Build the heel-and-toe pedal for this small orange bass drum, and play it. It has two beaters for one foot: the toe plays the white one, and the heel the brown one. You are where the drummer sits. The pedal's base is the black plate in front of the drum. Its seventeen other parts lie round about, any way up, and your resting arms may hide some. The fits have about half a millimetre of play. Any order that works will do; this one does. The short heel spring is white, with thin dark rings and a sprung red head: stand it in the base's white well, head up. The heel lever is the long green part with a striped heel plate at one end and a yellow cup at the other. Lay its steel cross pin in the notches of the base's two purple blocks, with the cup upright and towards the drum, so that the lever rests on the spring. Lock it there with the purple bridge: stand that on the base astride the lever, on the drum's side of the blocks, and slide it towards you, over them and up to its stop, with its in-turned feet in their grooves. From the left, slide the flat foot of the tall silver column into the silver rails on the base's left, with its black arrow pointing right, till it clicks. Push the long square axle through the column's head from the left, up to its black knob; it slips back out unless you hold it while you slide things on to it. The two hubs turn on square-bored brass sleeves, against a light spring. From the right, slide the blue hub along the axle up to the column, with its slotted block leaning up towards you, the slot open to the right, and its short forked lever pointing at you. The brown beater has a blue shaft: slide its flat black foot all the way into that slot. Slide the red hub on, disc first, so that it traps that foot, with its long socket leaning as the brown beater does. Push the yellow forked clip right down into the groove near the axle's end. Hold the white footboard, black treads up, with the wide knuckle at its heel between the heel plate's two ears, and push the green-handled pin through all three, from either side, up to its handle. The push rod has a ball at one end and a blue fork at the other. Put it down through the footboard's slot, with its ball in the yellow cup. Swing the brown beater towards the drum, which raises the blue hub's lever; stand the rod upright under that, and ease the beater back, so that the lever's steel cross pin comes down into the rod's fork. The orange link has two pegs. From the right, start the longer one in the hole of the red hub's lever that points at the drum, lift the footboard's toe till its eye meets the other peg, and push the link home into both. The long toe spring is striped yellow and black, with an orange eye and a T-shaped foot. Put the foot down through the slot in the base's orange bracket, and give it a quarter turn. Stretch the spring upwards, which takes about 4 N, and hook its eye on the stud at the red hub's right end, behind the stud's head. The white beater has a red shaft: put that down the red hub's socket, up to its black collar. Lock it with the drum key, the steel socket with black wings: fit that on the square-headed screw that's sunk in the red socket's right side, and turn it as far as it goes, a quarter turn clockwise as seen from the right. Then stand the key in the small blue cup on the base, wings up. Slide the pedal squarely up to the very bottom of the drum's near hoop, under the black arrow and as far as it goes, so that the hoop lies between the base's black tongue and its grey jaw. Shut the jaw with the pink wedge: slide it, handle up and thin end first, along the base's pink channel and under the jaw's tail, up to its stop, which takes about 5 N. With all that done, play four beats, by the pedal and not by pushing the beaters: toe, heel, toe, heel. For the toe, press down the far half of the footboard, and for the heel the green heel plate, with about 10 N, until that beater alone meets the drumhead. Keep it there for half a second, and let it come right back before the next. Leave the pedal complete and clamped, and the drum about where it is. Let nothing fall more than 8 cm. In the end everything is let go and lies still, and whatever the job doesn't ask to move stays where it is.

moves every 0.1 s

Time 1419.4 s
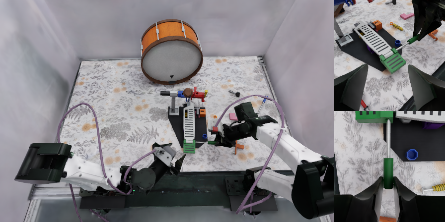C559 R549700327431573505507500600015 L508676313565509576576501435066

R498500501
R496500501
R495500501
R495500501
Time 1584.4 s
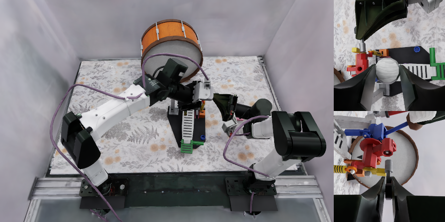C559 R545667367405498530503400502009 L530654351582557505486529405038

L504454521518500489490
L504454521518499489490
L504455521518499488490
L504456520517499489490
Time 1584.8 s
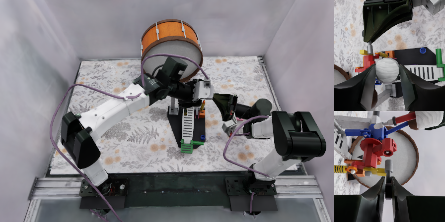C559 R545667367405498530503400502009 L531652353583555508485535407038

L503458518516499489490
L502460516514499490490
L502461515514498490490
L501462515513498491490
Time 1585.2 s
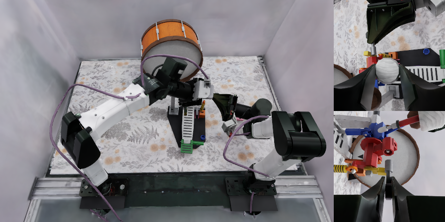C559 R545667367405498531503400503009 L531651354584554508485537408038

L501463514512498491490
L500463513512498491490
L501465512511498492490
L502471509509499493490
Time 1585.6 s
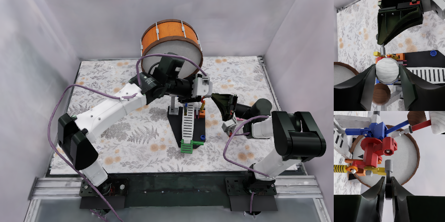C559 R545668368405498531503400503009 L531645356586548513489545411038

L503483506506500496490
L502497503
L500507502
L500508501
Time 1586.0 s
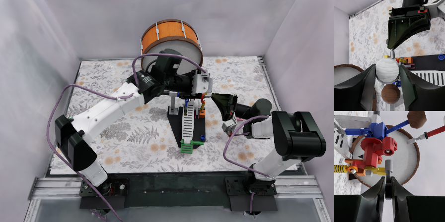C559 R545668368405498531503400503009 L532640357588544516490550414038

L500508500
L501508500
L501508500
L500508500
L500508500
L500507500
L500507500
L500506499
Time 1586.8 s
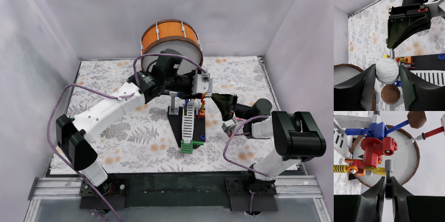C559 R545668368405498531503400503009 L532641358588545515490549414038

L500504499
L499502498
L499502499
hold
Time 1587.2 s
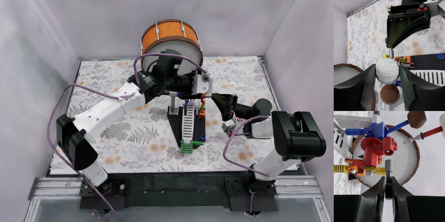C559 R545668368405498531503400503009 L532642358588545515490549413038

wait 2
L500502499
L499504500
L499507501
L499509502500500501490
L500507502
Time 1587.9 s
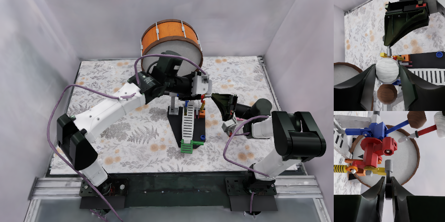C559 R545667368405498531503400503009 L531644358587547515489547413038

L501503503
L501504503
L501504503
L501503503
L502501502
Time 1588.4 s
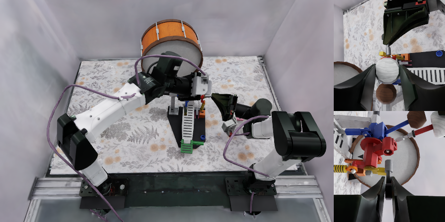C559 R545667367405498531503400503009 L531645358587547515489547413038

L502500502
L502500502
L502500501
hold
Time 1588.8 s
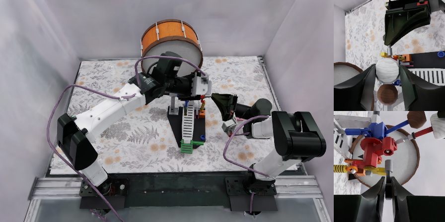C559 R545667367405498531503400503009 L531645358587546515490549413038

hold
hold
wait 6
L500501499
L500502500
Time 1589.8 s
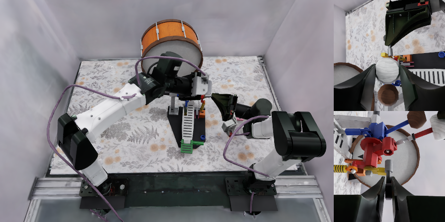C559 R545667367405498531503400503009 L532645359587546515490549413038

L500503501
L501503502
L501504503
L501505504
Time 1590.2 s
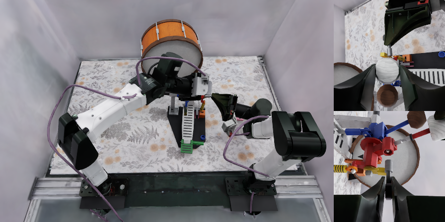C559 R545667367405498531503400503009 L532646359587547515489548413038

L500507504
L500508504
L500508504
L500507504
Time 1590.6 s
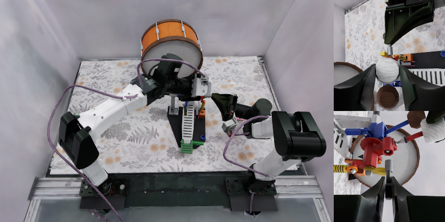C559 R545667367405498531503400503009 L532648360587547516490549413038

L500507504
L500507504
L500507503
L500507504
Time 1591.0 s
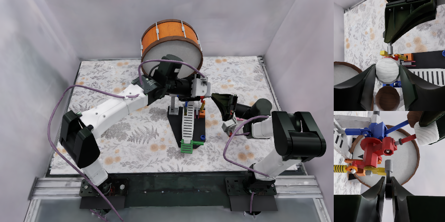C559 R545667367405498531503400503009 L532650362587547516490549413038

L500507504
L500506503
L500505502
L500504502
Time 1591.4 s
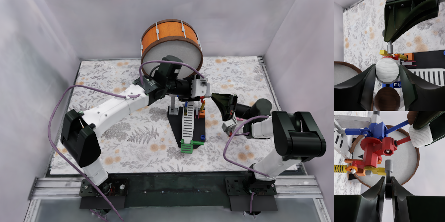C559 R545667367405498531503400503009 L532652363587547516490549413038

L500503501
L500502501
L500502500
L500502500
L500502501
L500502501
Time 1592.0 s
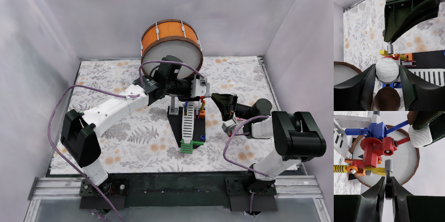C559 R545667367405498531503400503009 L532652363587546516490549413038

L500502500
L500502500
L500502500
L500502500
L500502500
L500502500
L500502500
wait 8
R498500500498501500493
R495501500497502501492
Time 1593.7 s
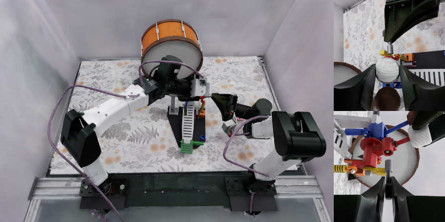C559 R545667367405498531503400503009 L532652363587546515490549413038

R493501500496502501493
R491505501494503501492
R493507502493504501493
R494508502493504501493
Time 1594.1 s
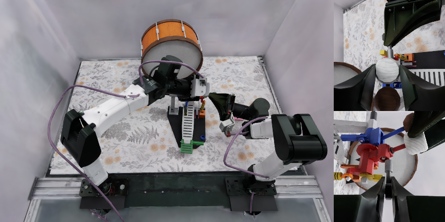C559 R542665367405497530504400503009 L532652363588546515490549413038

R496509503494504501492
R498510502494503501492
R500510502494503500492
R501510501494502500493
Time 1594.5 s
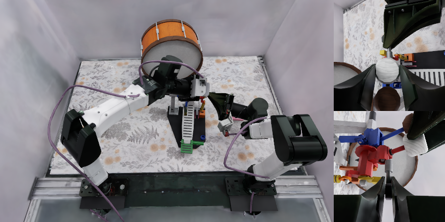C559 R541665367405497531504400503009 L532652363588546515490549413038

R501510501495502500492
R501509501496502500492
R501508500496502500492
R500507500497501500492
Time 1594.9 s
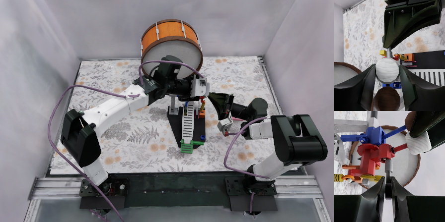C559 R541667368406498533504400507009 L532652363588546515490549413038

R500506499
R500502499
R500502499
hold
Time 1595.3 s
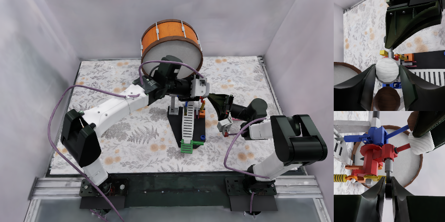C559 R541667367406498533505400508009 L532652363588546515490549413038

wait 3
R500501500
R499502500
R499502500
R498501500
R497499500
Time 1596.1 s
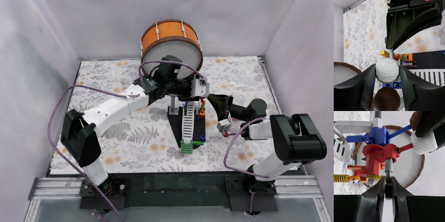C559 R541669367406499533504401509009 L532652363588546515490549413038

R496498500
R497498501
R495498501
R494498501
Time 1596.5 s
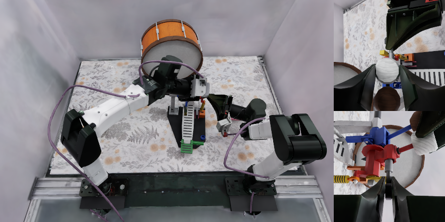C559 R541668368406499534505401509009 L532652363588546515490549413038

R492498500
R500500500500500500493
R500500500
hold
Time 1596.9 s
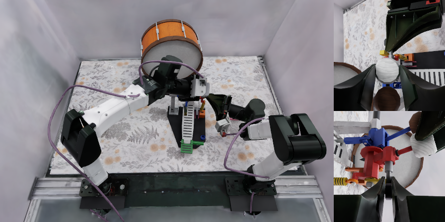C559 R540668368406498534505400508009 L532652363588546515489549413038

hold
R501500500
R500501499
R498501499500500499492
R497501499
R497501499499500498493
R496501499
R496501498496500498492
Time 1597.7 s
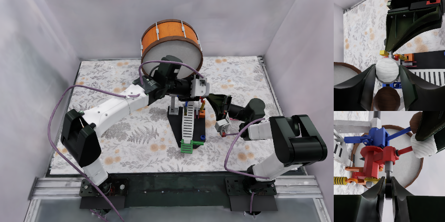C559 R540668368406499535504400507009 L532652363588546515489549413038

R496501498494500499492
R496501498495499499492
R496501499497499500492
R496501499500498500492
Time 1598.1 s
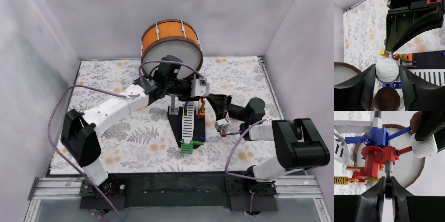C559 R540668368407501536503401510009 L532652363588546515489549413038

R496500499503498499492
R496500499505499499492
R496500499507499499492
R496500499505499499493
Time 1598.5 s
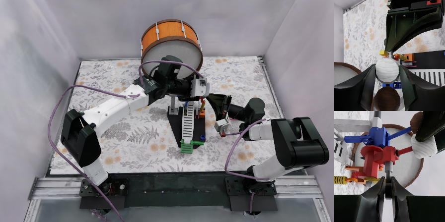C559 R540668368407500536502400506009 L532652363588546515489549413038

R496500499503499500492
R497500499499499500492
R497500499497499500493
R498500500495499501492
R498500500493499501492
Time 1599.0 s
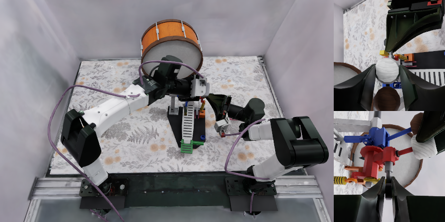C559 R539668368407500535502400505009 L532652363588546515489549413038

R498500500493499501492
R498500501494499501492
R498500501497499500492
R497500501500499500492
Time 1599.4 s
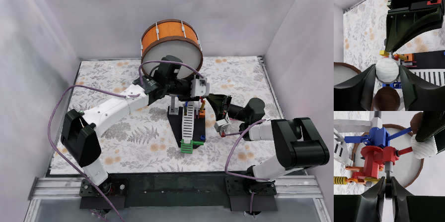C559 R539668368407500536502400507009 L532652363588546515489549413038

R497501501502499500492
R497501500504499500492
R497501500504499500492
R497501499503499500492
R498501499500499500492
